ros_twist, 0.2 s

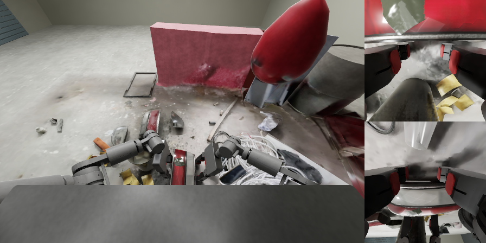R 457 -118 27, 0 32 -95, -100 2 1, 106. L 469 98 30, -3 -15 -99, -99 14 1, 106. Base. Camera 136 2 995, 64 0 -77, 0 -100 0

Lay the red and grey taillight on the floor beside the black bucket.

right_twist: {linear: {x: 0.000, y: 0.001, z: -0.013}, angular: {x: 0.00, y: 0.00, z: 0.00}}
right_gripper: {position: 0.106}
left_twist: {linear: {x: 0.000, y: -0.002, z: -0.012}, angular: {x: 0.00, y: 0.00, z: 0.00}}
left_gripper: {position: 0.105}
cmd_vel: {linear: {x: 0.000, y: 0.000}, angular: {z: 0.00}}
